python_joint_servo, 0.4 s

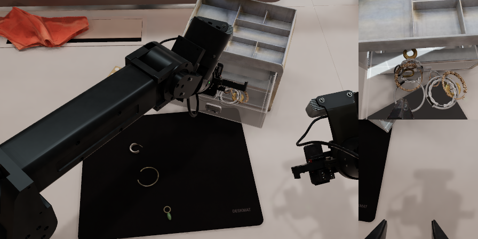R joints 8 68 60 -51 -2 -5, 292 -258 163, 48 11 -87, 23 -97 1, 38. L joints -40 131 124 -38 -16 -14, 483 -72 163, 67 -26 -70, -36 -93 0, 0. Camera 0 -13 713, 56 -1 -83, -2 -100 -1
right.servo_j([0.139, 1.189, 1.048, -0.890, -0.035, -0.090])
right.gripper.move(0.038)
left.servo_j([-0.703, 2.285, 2.169, -0.667, -0.279, -0.241])
left.gripper.move(0.000)

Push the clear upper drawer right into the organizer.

right.servo_j([0.139, 1.190, 1.042, -0.884, -0.035, -0.087])
right.gripper.move(0.037)
left.servo_j([-0.727, 2.006, 1.659, -0.371, -0.269, -0.202])
